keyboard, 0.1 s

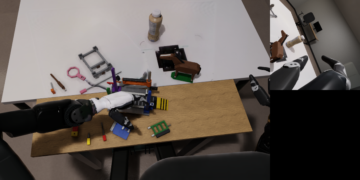R 380 556 339, -59 1 81, 36 -89 28, 27, tips -1 92 171, -1 139 179, -14 100 120, -32 100 120, -50 102 118. L 14 666 236, 71 59 -40, 54 -9 84, 83, tips -2 76 169, -9 168 173, 7 102 116, 26 106 115, 44 111 111. Camera 872, 0 90 45, 100 0 0

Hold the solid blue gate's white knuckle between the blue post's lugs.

R> z5 L> a6 f11 s1 i1 e1 j1 z6
